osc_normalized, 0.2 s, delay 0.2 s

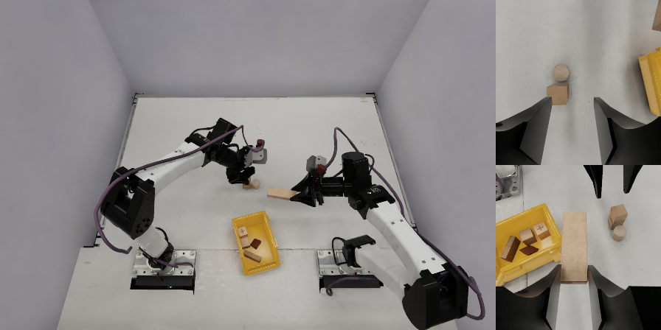R 173 -118 180, 14 93 -33, 98 -18 -9, 30. L 267 31 136, -1 -71 -70, -100 0 1, 49. Camera -169 29 963, 50 0 -87, 0 -100 0

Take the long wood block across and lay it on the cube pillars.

[-0.003, 0.081, -0.013, 0.005, -0.011, 0.023, 1.00, -0.071, 0.003, 0.088, -0.051, 0.011, -0.045, -0.09]
